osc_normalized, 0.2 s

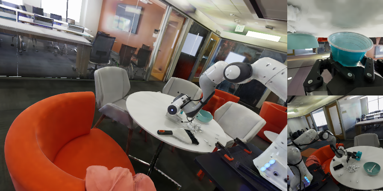R 720 -134 77, 49 -84 -23, 86 50 0, 76. Camera -75 892 558, 75 -56 -37, -48 -83 30

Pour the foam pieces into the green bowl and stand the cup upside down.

[0.000, 0.000, 0.000, 0.000, 0.000, 0.000, -0.73]
